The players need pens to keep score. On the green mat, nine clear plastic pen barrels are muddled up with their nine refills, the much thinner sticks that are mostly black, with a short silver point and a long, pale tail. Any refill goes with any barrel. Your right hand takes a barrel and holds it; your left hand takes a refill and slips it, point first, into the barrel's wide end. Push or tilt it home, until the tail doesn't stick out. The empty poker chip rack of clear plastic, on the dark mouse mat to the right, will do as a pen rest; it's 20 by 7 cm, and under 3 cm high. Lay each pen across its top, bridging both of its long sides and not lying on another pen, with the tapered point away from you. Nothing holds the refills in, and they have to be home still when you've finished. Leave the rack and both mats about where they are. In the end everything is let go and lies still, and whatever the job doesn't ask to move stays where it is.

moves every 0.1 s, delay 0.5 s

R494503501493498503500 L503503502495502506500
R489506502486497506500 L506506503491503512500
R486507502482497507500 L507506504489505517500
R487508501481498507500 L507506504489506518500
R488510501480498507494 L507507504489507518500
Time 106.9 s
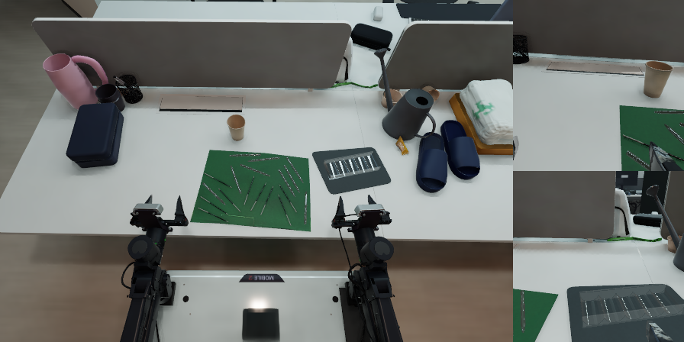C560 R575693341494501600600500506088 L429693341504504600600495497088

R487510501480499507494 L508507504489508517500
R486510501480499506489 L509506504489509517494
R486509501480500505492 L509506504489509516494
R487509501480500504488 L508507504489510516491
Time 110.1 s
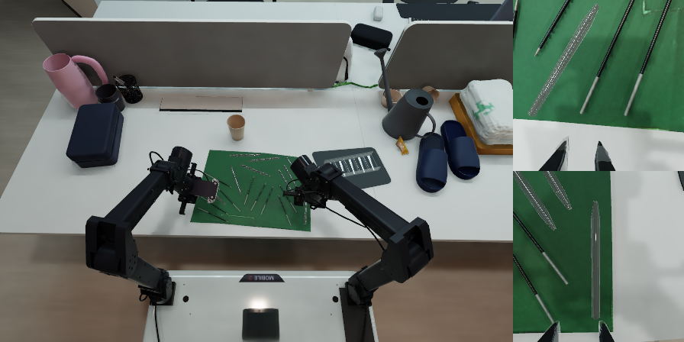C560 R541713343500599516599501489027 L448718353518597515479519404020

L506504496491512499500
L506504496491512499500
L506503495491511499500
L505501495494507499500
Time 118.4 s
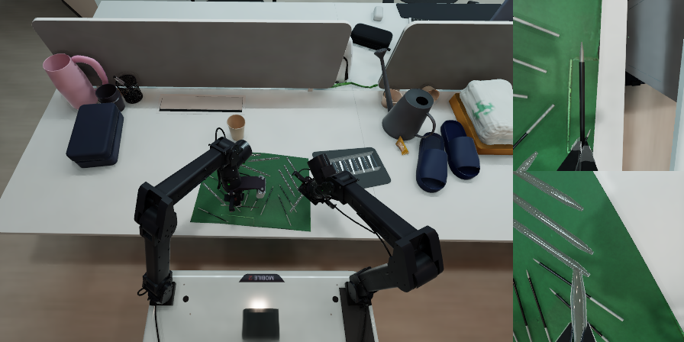C560 R538714353476591534572540444008 L486710339518594471498470404002

R496488508514518509494 L509496500492483496499
R497489507513516508494 L507497501494485497499
R498489506512514507494 L507496501496488497499
R499490506509509505494 L509493502499493497499
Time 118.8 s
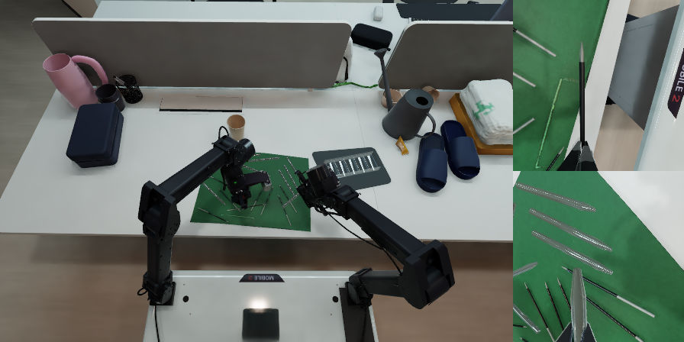C560 R536712353474583550553555436008 L491708337526590465521460411002

R499491506505505503494 L510493502500497497499
R500492505503502502494 L509493503
R500492504503501501494 L510495503
R499492503503501501494 L507497501
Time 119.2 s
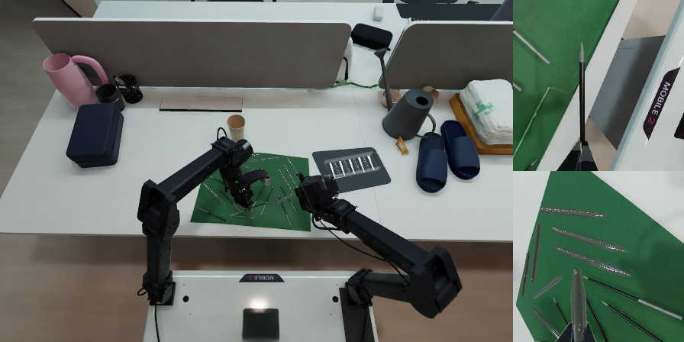C560 R535711354479573565536568436008 L494709337534586462537451421002

R499493503503501501494 L504497500
R499494503 L502496501
R499495502 L502497501
R500497501 L502497501
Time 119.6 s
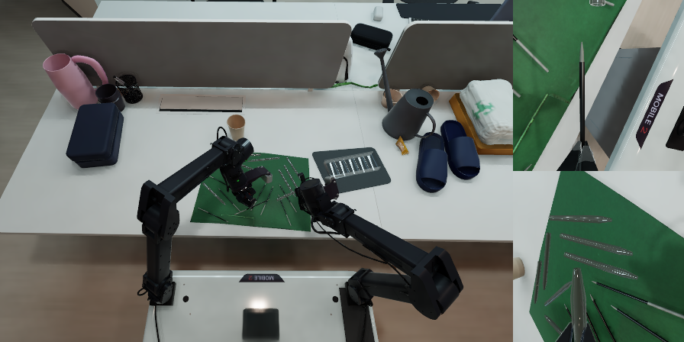C560 R535710355481570569531571437008 L496708338537585463540450423002

L502497501
L501498501
hold
hold
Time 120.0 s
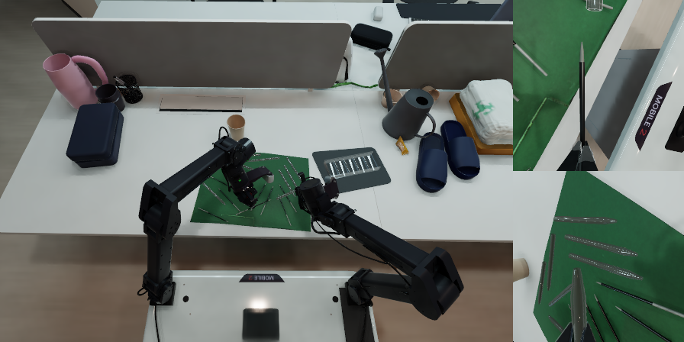C560 R535709355481569570530572438008 L497708338537585463540450423002

hold
L503501501502503498499
L506502501503505496499
L505502501502505496499
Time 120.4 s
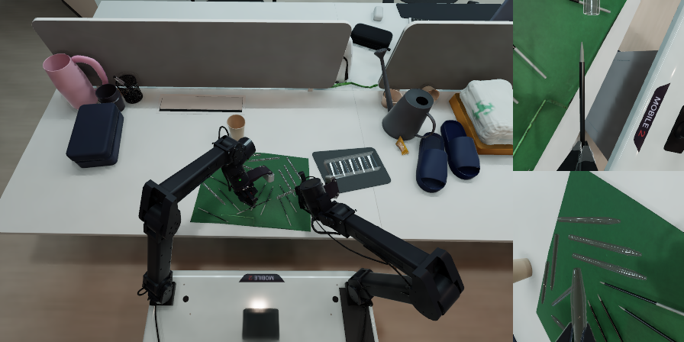C560 R534708355481568571530573438008 L497707338538585463539449423002

L506502501501503498499
L507502501
L506501501
L503500501
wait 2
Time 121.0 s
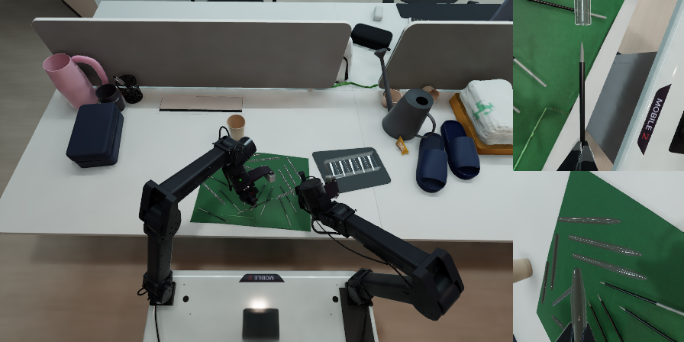C560 R534708355481568571529573438008 L499707338540584464535450421002

hold
hold
hold
hold
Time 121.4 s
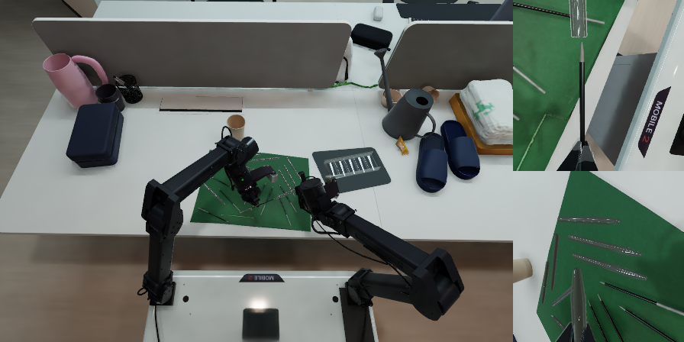C560 R534708355481568571529573438008 L500707339540584464533450420002

hold
L502501501
L504502502
L504501501
L504500501
L504500501
L503501501
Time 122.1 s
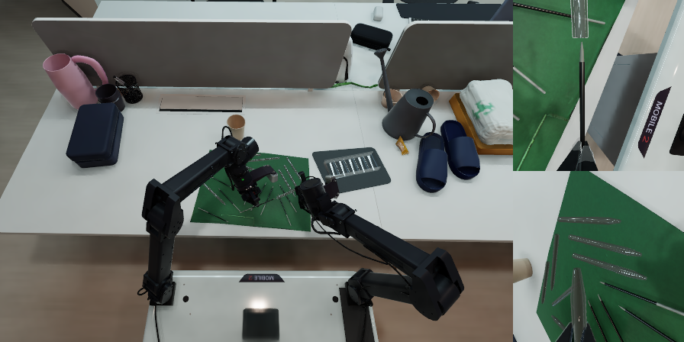C560 R534708355481568571529573438008 L501707339539584464534450420002

L504500501
L506500503
L504500501
hold
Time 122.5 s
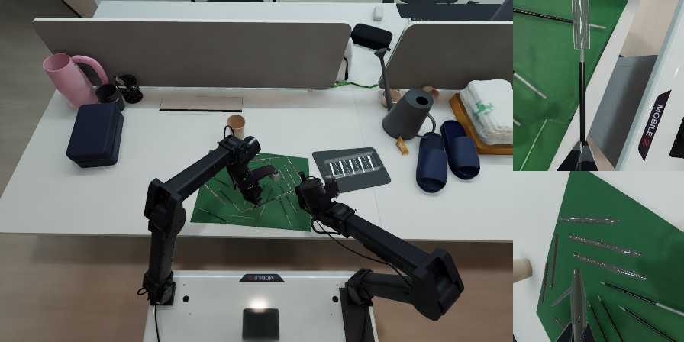C560 R534708355481568571529573438008 L502708339539584464534450420002

hold
hold
L508500503
L516499506
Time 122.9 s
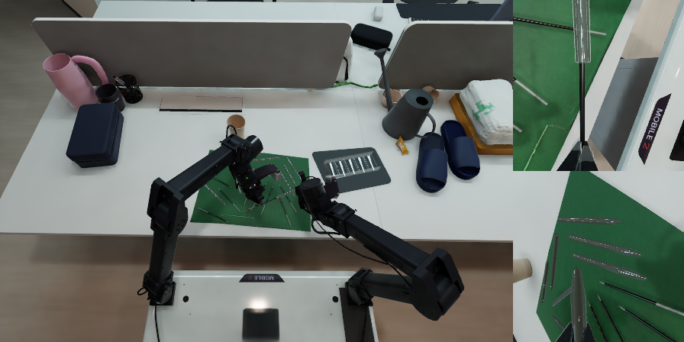C560 R534708355481568571529573438008 L504708340539584464534450420002

L521500508
L521500508
L516500506
L511500503
L505500502499500500514
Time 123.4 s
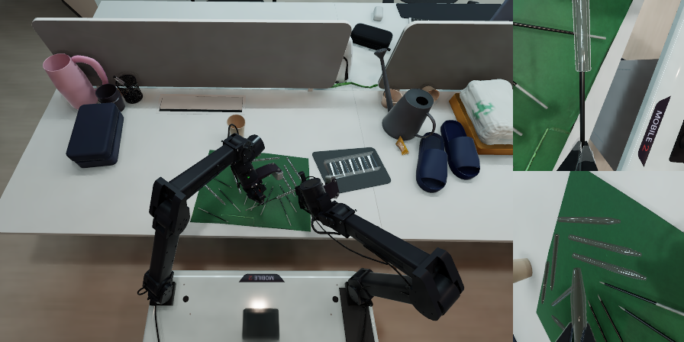C560 R534708355481568571529573438008 L506708341539584464534450420002

L502501501499500500512
L497494502500500500508
L493487505
R510496506495499507494 L480485504501502500500
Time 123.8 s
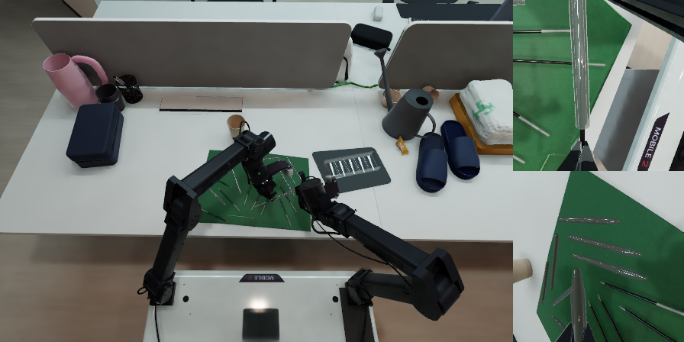C560 R534708355481568571529573438008 L513708344539584464534450420002

R521493512490497513494 L469488502502504501500
R526492514487495516494 L462492500504507502500
R523495512487493517494 L461494500507510502500
R522499511486492517494 L460500500508512502500
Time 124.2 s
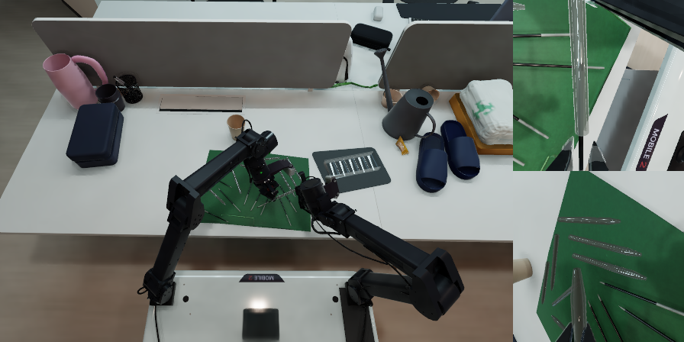C560 R534708355481568571529573438008 L514707345539584463534450420013

R522501511486492518494 L461504499508513502500
R522500512486491518494 L462506500508513501500
R522500512486491518494 L462507501508512501500
R522499511486491518494 L462509501509512501500
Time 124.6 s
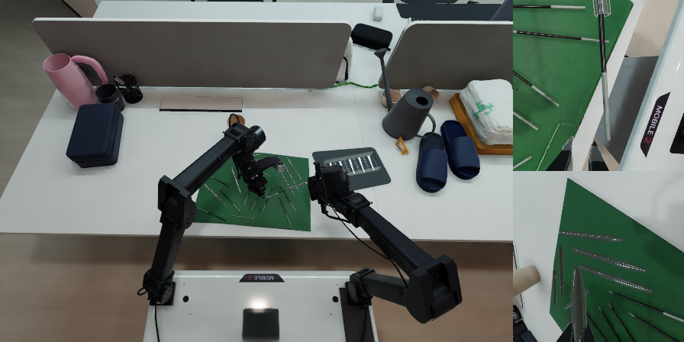C560 R544706361470571563518569430008 L503703345536586463531452418013

R522500510486491519494 L463510501509512501500
R522500509487491519494 L464511501509513501500
R522500509487491519494 L464513502509513501500
R521499509490488515494 L466513501509513500500
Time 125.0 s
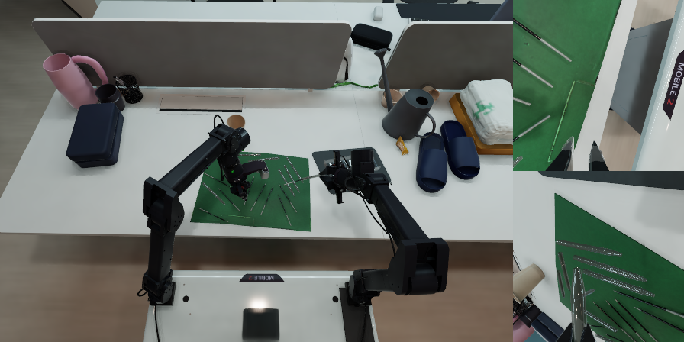C560 R553706367454573550509560421008 L491704344530588464521457412013

R522498509494484511494 L468513501509512500500
R518498506501482502494 L472512501509512500505
R514497504506482497494 L476512502508513500505
R513497504509483493494 L481510502508513500500
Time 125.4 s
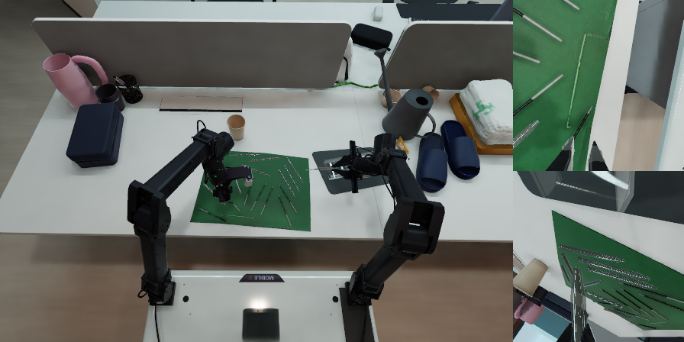C560 R564706374436569534504547412008 L477708343524592468509465407013

R514500505510484491494 L484509502508512499500
R516502504510486490494 L488506501508512499500
R516501505510486489494 L490505502508512499500
R516501507510486489494 L492504502508512499500
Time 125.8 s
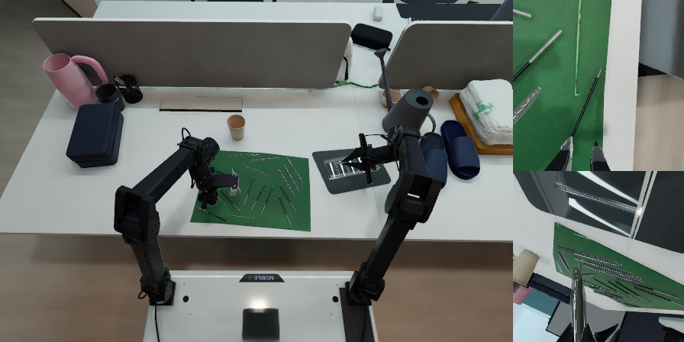C560 R575707380426565516517542411008 L464713342520594473494474404016

R516502507509486488494 L492504502508512499500
R517503507508486487494 L493505501508512499500
R518503507507486487494 L493506501508512499500
R518503507506486487494 L494506502508511499500
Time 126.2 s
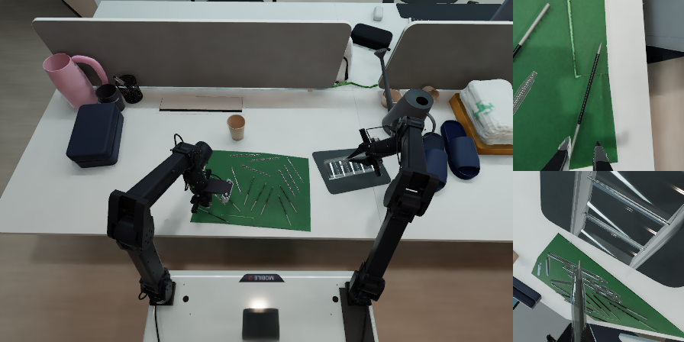C560 R581708384433573513540550423008 L459717342518596478480482404017

R518504506505486486494 L495506503508511498500
R518505507505486486494 L497504502505507499500
R518505508505486486494 L497501502503504500500
R517506507505486486494 L498500501
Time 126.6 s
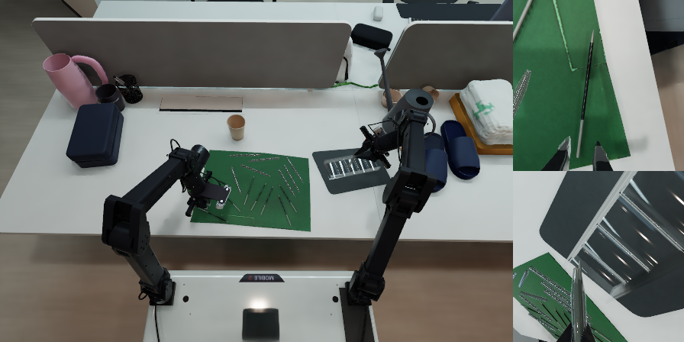C560 R588709388444582512561550439008 L457718342518597484466491406017

R517506506505486485494 L498500501
R516505508506486485494 L498500501
R515505510506485486494 L498500501
R513506508506485486494
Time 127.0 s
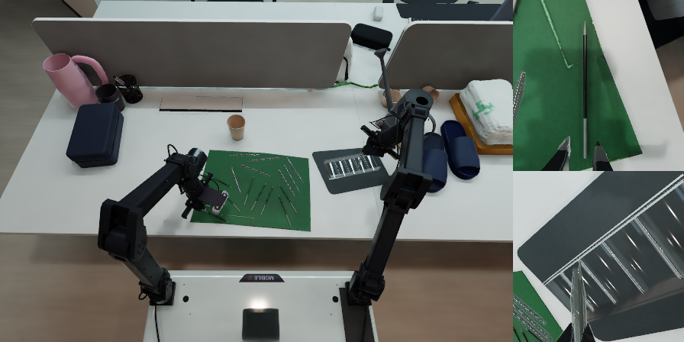C560 R595710392458590512577543453008 L456720342518598488456497410018

R512506506506484486494
R510504506507483486494
R509499508508483487494
R507499506506482488494
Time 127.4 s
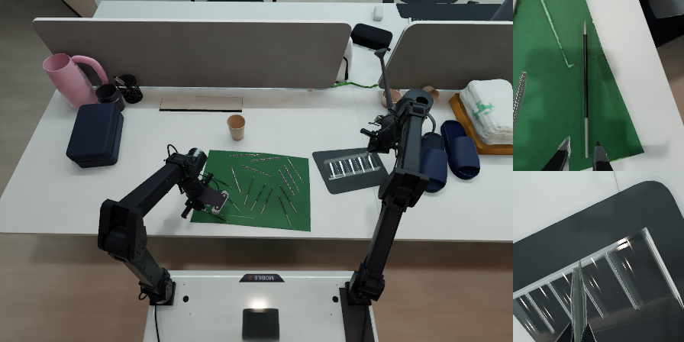C560 R603712396476596514592527472008 L456720342518598489455498411018

R505500505504481489494
R504500504503481492494
R504499503502482494494
R503500502497488498494
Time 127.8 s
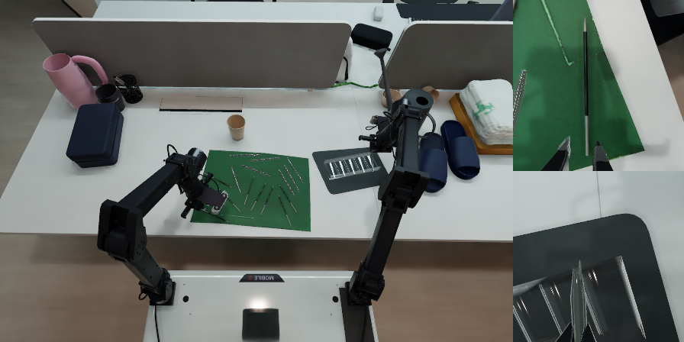C560 R607716398490598517599511492008 L455720342518598489455498411018

R503502501493494501494
R501508497493498503494
R499511492493500503494
R499505495497500502494
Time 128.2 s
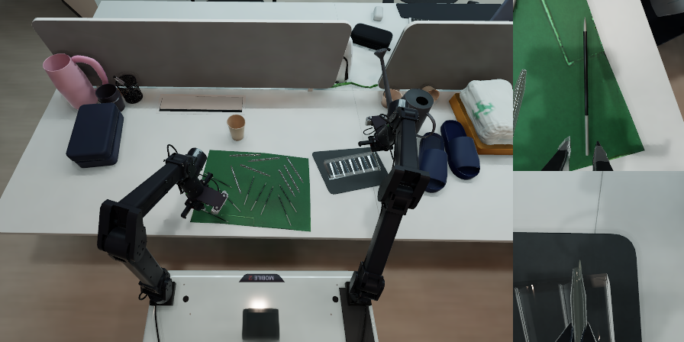C560 R610718400498598521599499515008 L455720342518598489455498411018

R499501497
R498500498
R498499498
R498500498
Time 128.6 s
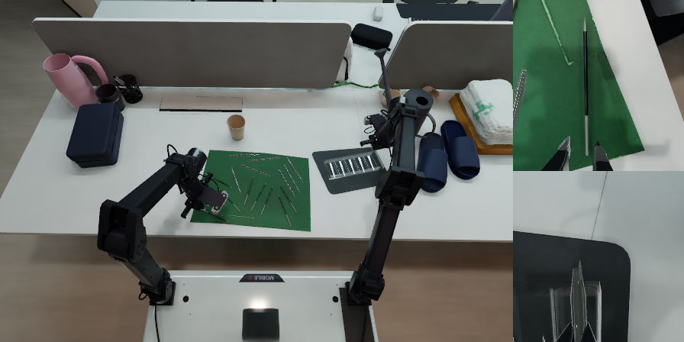C560 R611719402498599517597498523008 L455720342518598489455498411018

R498501497
R498501498
R499500499
R499500499
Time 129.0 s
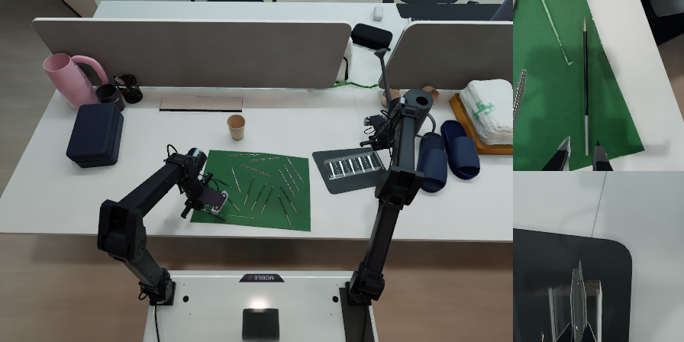C560 R611719401498599516597499522008 L455720342518598489455498411018

hold
hold
R500498502
R500498502
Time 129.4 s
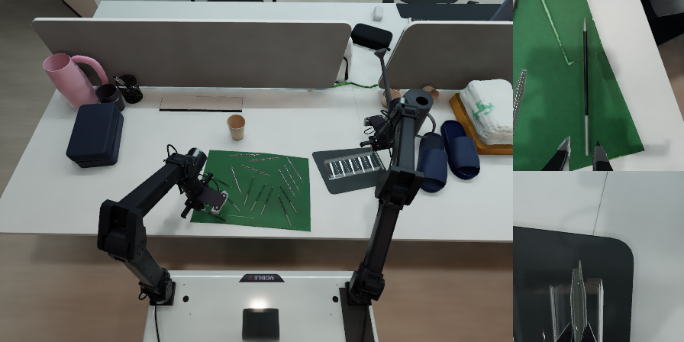C560 R611719401497599515597499523008 L455720342518598489455498411018

R500498501
hold
hold
hold
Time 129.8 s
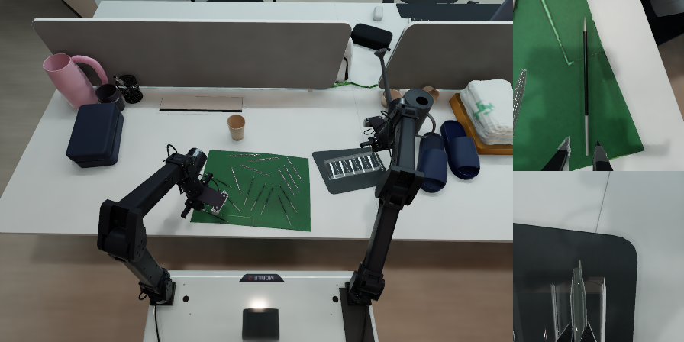C560 R611720400496599514597500523008 L455720342518598489455498411018

hold
R501505500 L505511497
R501511500499500501494 L511521494
R501512501 L511525495500499500500
R502512501498500500494 L510523498
R501513500 L506519500
R501511499497500500494 L504516501
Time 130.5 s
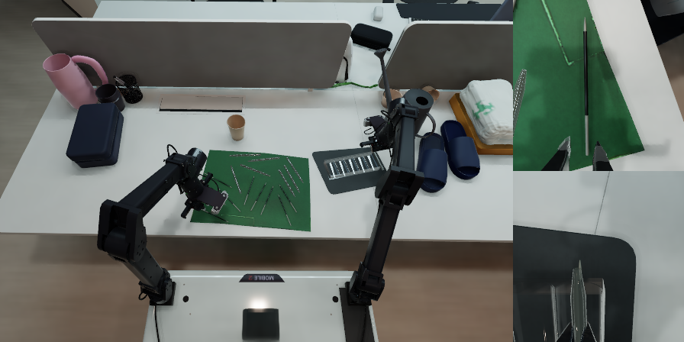C560 R611720401496599514597500523008 L455721342518598489455499411018

R501508499498500500514 L502513501
R501505498498500500506 L501511500
R501498495 L501507500
R502492492 L501504500
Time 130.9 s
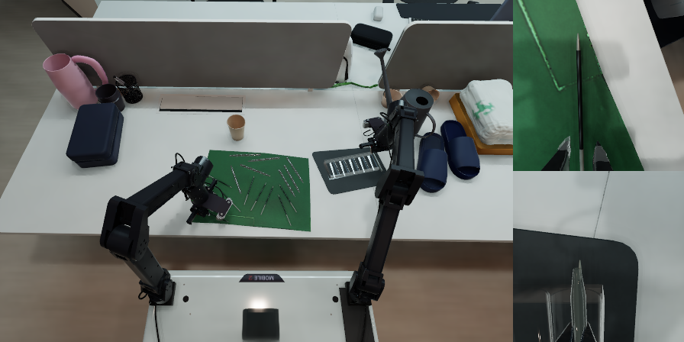C560 R611723401496599514597501523008 L458729340518598490455499411018

R503483488 L501503500499499500492
R504474486 L501502500499499500492
R492474489499505500500 L500502499499499500486
R479479492498511500500 L500502497499500500491
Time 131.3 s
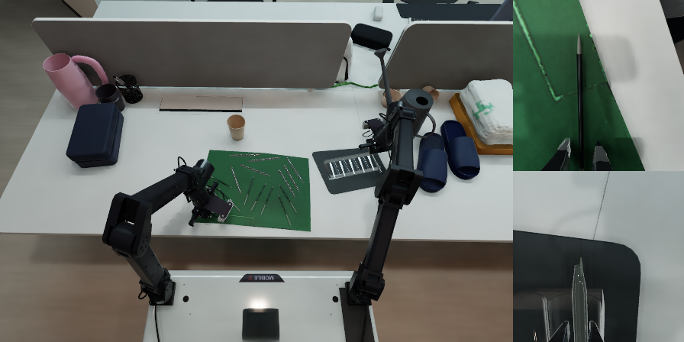C560 R611725401495599513597501523016 L459733340518598490456499410018

R473487495498516500500 L504488496498498501500
R474492496498518499500 L509473495497496501500
R484496497498516499500 L511468496497495501500
R486497497498517499500 L516468496497492501499
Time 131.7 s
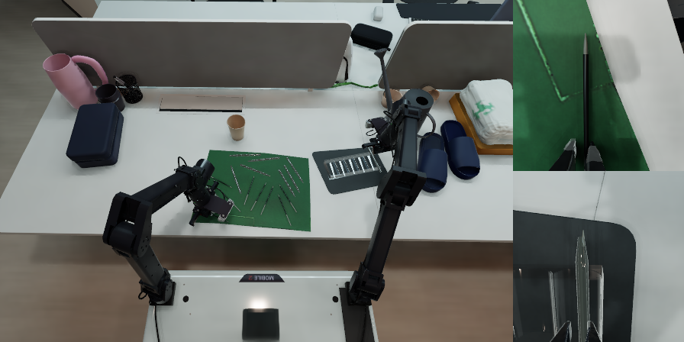C560 R612718398495599512598502522013 L459733341518598491456500410006

R484496496498519499500 L521470493495489502499
R484496497499516499500 L519475493496490502499
R481497497498518499500 L520479493495488502499
R479497496498521499500 L523479492493487502499
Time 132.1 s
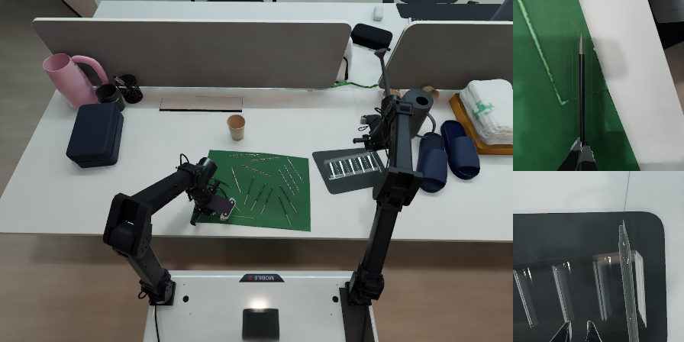C560 R602713396497599511600503506013 L461728340517598489458497409002

R476497495498524499500 L524480493493485502499
R474496495498524500500 L523482492492484501499
R475496495498525500500 L519486493492484501499
R476497495498525499500 L517488494492484501499
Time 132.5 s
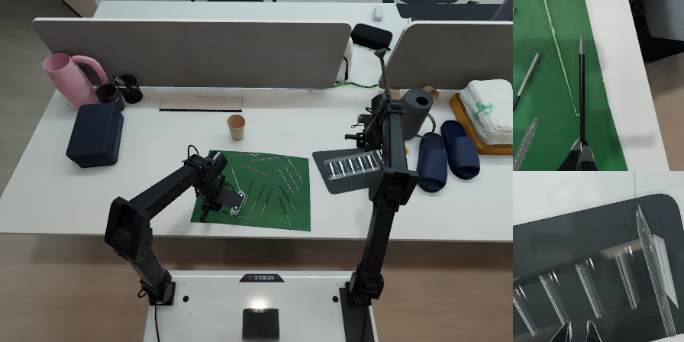C560 R596712395499600509599502487013 L469718338516598486468492406002

R476497495498525499500 L513490495492485500499
R476497496498525499500 L511491496492485500499
R477499495499526500505 L509492497492485499499
R477502495498525500505 L509493497492484499499
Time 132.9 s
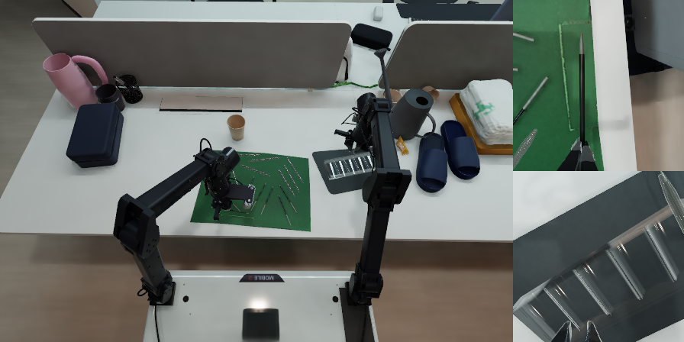C560 R587711395501600508593502465013 L476712337515597482483485403002

R476502495499525500505 L509493497492484498499
R475500496500525500500 L509493498492484498499
R475502496500525500500 L509493498492484497499
R476500497500525500500 L508493498492483497499
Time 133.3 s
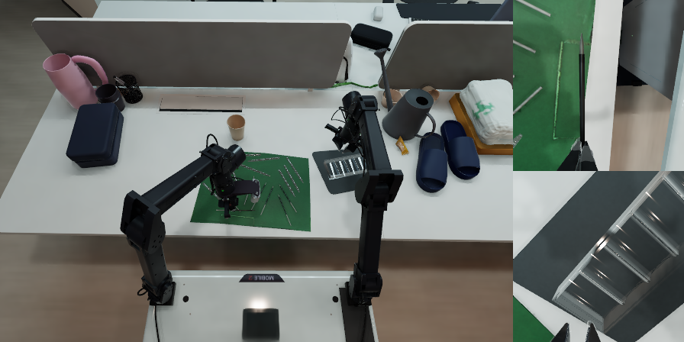C560 R575709393502600506577502436014 L481709335518595476504475403002

R477500497500525501500 L508494499493485497499
R477500496500525501500 L508494499494487497499
R476503496499525501500 L506495499496492497499
R475503496499524502500 L504496500498496498499
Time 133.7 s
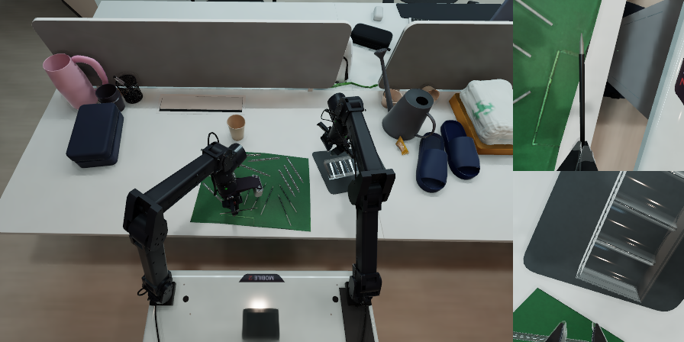C560 R565710392501600504556503417019 L484708334523593471521466408002

R477504496499524502505 L502497500
R480505496498525502505 L502497500
R483506498498525502500 L502497501
R485506497498525501500 L502497501
